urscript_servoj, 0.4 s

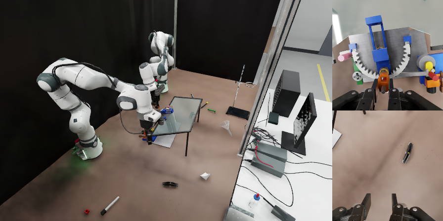R joints 40 -18 -26 -135 -15 123 -23, 475 -448 301, 10 -5 -99, 68 -73 11, 38. L joints -54 19 -17 -102 24 121 -83, 292 -55 247, 25 3 -97, 3 -100 -3, 20. Camera 954 -1103 1122, -39 70 -60, 88 48 0
servoj([0.6993, -0.3127, -0.4625, -2.3538, -0.2652, 2.1468, -0.4027]) # right
rq_move(144) # right
servoj([-0.9476, 0.3301, -0.2956, -1.7814, 0.4139, 2.1113, -1.4573]) # left
rq_move(198) # left

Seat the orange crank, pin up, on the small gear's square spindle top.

rq_move(145) # right
servoj([-0.9465, 0.3250, -0.2971, -1.7898, 0.4101, 2.1082, -1.4508]) # left
rq_move(255) # left
